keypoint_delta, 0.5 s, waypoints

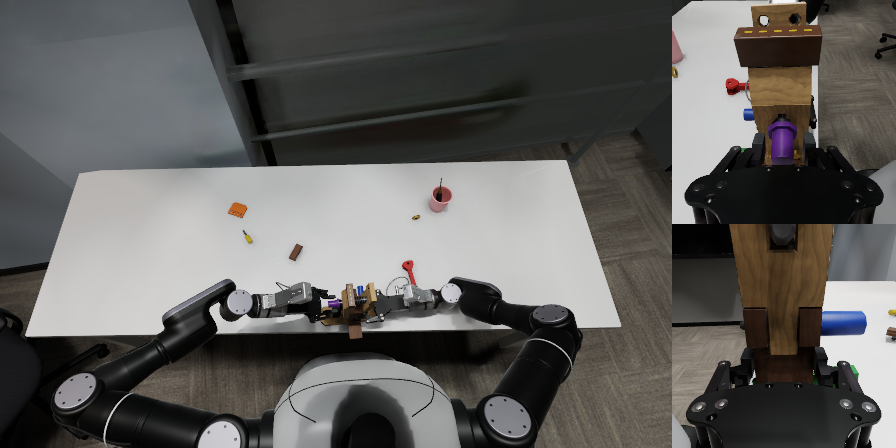R 50 1085 248, -99 0 -12, -12 2 99, 48. L -34 991 236, 86 49 13, 13 4 -99, 30. Camera 1159, -2 90 43, 100 2 0

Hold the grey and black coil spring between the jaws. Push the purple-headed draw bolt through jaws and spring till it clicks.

R501501500494500544504498458 L493515506517461485511487491
